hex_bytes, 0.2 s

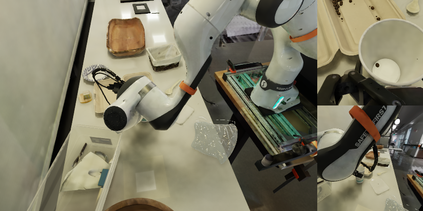R -74 640 541, 12 70 70, 99 0 -16, 84. Camera 716, 0 75 66, 100 0 0

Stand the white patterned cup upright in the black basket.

8058028048008008000F2
